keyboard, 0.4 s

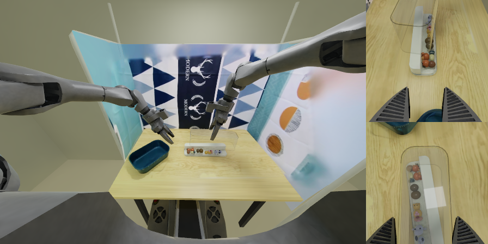R 189 412 550, -22 98 3, 15 0 99, 101. L -75 447 535, 56 83 0, 0 0 -100, 59. Base. Camera 578, 0 51 86, 100 0 0

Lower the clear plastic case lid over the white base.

R> a31 f10 s2 q8 x5
